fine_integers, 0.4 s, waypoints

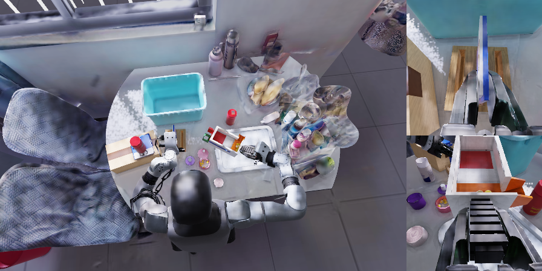R 261 -215 167, 48 81 -35, 86 -52 -1, 22. L 363 100 91, 80 -3 -60, -4 -100 0, 8. Camera -21 -20 1068, 37 -2 -93, -8 -100 -1
26063,-21503,16690,-19145,-10699,-13207,2204,36341,9982,9126,27977,-611,13939,809

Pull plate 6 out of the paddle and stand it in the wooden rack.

26071,-21487,16690,-19143,-10714,-13204,0,36355,9992,9058,28002,-728,13788,2612
